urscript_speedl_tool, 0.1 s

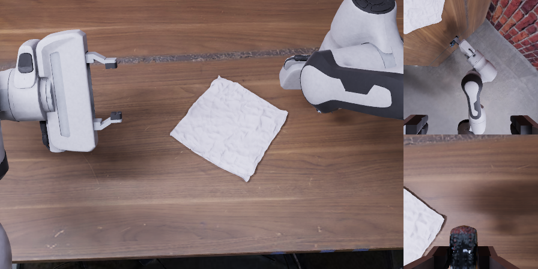R 252 936 525, -7 100 -4, 100 8 4, 25. L -147 744 421, 100 0 5, -4 -70 71, 77. Camera 1048, 0 91 42, 100 0 0

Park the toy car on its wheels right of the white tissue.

speedl(in_tool([0.000, 0.017, 0.129, -0.08, 0.03, -0.02]), a=5) # right
rq_move(191) # right
speedl(in_tool([0.000, 0.000, 0.000, 0.00, 0.00, 0.00]), a=5) # left
rq_move(0) # left
